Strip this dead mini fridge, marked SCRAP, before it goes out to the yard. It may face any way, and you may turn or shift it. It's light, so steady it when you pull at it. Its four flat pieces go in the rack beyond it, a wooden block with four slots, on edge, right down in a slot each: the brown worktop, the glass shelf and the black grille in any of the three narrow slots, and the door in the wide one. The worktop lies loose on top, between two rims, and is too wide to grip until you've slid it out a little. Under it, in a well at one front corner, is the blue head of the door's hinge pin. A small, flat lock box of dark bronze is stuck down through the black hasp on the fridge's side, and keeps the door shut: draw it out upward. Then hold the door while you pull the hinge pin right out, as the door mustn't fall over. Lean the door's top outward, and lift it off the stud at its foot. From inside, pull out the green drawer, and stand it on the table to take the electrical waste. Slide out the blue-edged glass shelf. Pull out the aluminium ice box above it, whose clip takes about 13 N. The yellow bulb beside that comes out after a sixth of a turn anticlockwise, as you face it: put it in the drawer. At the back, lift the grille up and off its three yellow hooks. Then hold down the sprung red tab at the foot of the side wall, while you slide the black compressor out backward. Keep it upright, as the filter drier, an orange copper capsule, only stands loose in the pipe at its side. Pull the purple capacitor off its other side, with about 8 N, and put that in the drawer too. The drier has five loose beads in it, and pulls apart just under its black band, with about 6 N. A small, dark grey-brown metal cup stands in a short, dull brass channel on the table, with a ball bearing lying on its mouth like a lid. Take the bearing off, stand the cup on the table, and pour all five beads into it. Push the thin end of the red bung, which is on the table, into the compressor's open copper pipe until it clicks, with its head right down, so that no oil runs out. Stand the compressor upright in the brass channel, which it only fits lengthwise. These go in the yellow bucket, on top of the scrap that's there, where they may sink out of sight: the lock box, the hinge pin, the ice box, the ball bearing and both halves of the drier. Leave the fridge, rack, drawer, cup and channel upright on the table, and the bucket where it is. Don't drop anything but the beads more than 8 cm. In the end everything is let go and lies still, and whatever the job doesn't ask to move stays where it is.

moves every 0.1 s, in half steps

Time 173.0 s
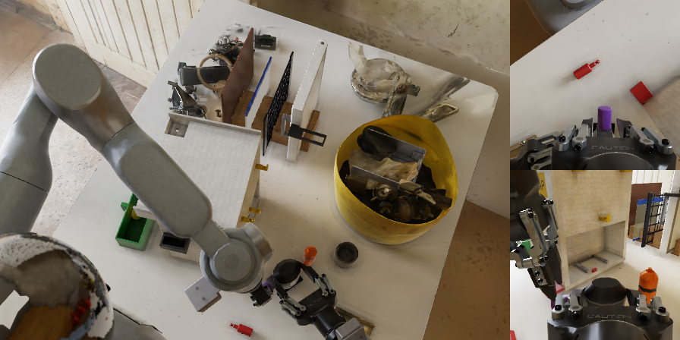C562 R520774335452538579585500552061e575684212 L507774323514598510443500582036e435668374

L504538502
L507536505e503542505
L502528503e500540507
L500510500498498501464
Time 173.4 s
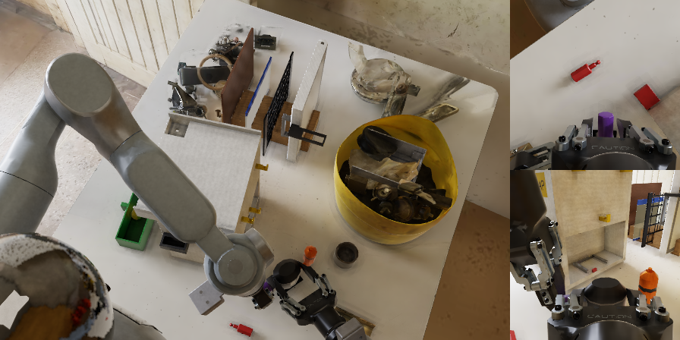C562 R520774335452538579585500552061e575684212 L507780324514598510443500582030e436674375

L502500503500498500464
L499500503500500500476
L499500503500500500480
L499500503500500500480
